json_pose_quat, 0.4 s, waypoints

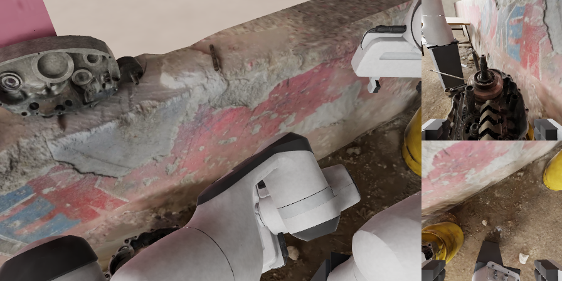R 242 -521 525, 1 1 -100, -34 -94 -1, 78. L 191 -162 257, 18 80 -58, 98 -20 3, 76. Camera -95 -28 965, 59 -21 -78, -34 -94 0
{"right": {"position": [0.242, -0.521, 0.525], "rotation": [0.004, -0.985, 0.175, -0.004], "gripper": 0.078}, "left": {"position": [0.191, -0.162, 0.257], "rotation": [0.281, -0.683, -0.567, -0.364], "gripper": 0.076}}

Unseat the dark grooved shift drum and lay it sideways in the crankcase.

{"left": {"position": [0.191, -0.163, 0.255], "rotation": [0.282, -0.683, -0.568, -0.363], "gripper": 0.078}}
